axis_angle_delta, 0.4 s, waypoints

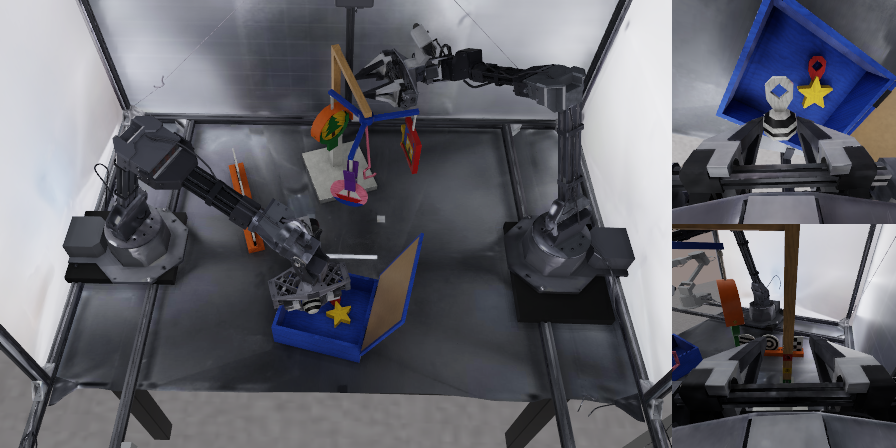R 297 -32 262, -33 94 1, 94 33 4, 50. L -179 67 116, 4 -1 -100, 29 -96 3, 35. Camera -742 4 1206, 57 1 -82, 3 -100 0

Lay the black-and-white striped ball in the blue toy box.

right position: 0.0 0.0 0.0; gripper: 5.0
left position: 0.7 0.6 -5.9; rotation: 0.85 -0.50 0.13 3.1; gripper: 2.4
